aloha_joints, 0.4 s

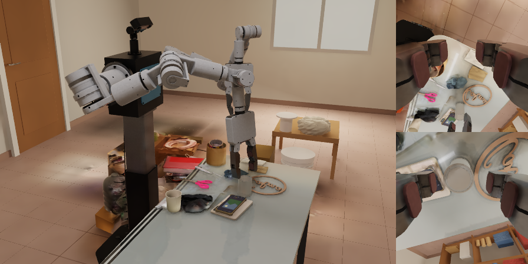R joints -152 -104 -59 46 -31 71 -115, 604 -100 109, 15 -8 -99, 51 86 1, 101. L joints -156 -79 121 -90 127 -138 21, 456 331 258, 1 0 -100, 95 32 1, 64. Camera 939 -1681 895, -32 88 -34, 94 34 0
[-2.730, -1.376, 2.113, -1.578, 2.220, -2.411, 0.363, 0.63, -2.654, -1.824, -1.023, 0.794, -0.548, 1.231, -2.012, 1.00]

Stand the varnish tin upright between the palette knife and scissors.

[-2.730, -1.376, 2.113, -1.578, 2.220, -2.411, 0.363, 0.65, -2.744, -1.819, -1.064, 0.827, -0.579, 1.122, -1.998, 1.00]
